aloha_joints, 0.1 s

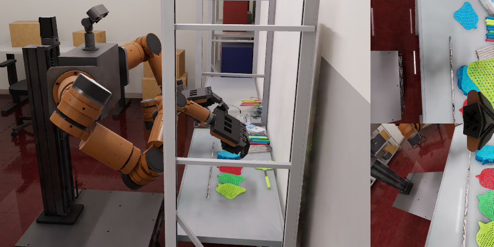R joints 145 -89 43 90 -6 -89 -95, 498 -126 174, -43 56 -71, -64 35 68, 112, tips -94 -58 161, -150 -178 146, -125 -198 142, -37 -90 43, -19 -109 34. L joints -119 -96 -22 86 -105 98 -82, 434 140 172, 30 -18 -94, 77 63 12, 83, tips -90 63 157, -134 161 149, -105 176 148, -37 90 42, -19 109 34. Camera 508 -1777 851, -9 93 -34, 100 10 0
[-2.069, -1.669, -0.382, 1.498, -1.826, 1.713, -1.431, 0.55, -0.090, 0.063, 0.157, -0.134, 0.161, 0.149, -0.105, 0.176, 0.148, -0.037, 0.090, 0.042, -0.019, 0.109, 0.034, 2.534, -1.548, 0.755, 1.563, -0.105, -1.545, -1.667, 0.75, -0.094, -0.058, 0.161, -0.150, -0.178, 0.146, -0.125, -0.198, 0.142, -0.037, -0.090, 0.043, -0.019, -0.109, 0.034]

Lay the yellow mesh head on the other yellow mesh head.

[-2.119, -1.678, -0.393, 1.420, -1.808, 1.648, -1.552, 0.54, -0.090, 0.063, 0.157, -0.133, 0.160, 0.149, -0.105, 0.176, 0.148, -0.037, 0.090, 0.043, -0.019, 0.109, 0.034, 2.502, -1.527, 0.948, 1.526, 0.092, -1.385, -1.641, 0.74, -0.094, -0.059, 0.160, -0.150, -0.178, 0.146, -0.126, -0.199, 0.142, -0.037, -0.090, 0.043, -0.019, -0.109, 0.035]
